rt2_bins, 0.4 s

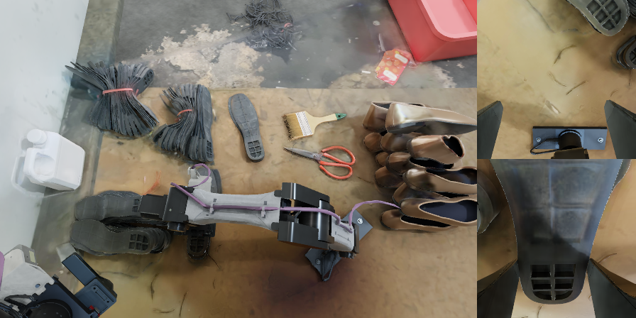R 280 65 41, 1 -4 -100, -69 -72 2, 58. L 276 274 298, 45 0 -89, 1 -100 0, 87. Camera 167 13 821, 25 -21 -95, -64 -77 0

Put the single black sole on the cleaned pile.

0 128 128 128 128 128 128 188 128 128 128 128 128 128 0
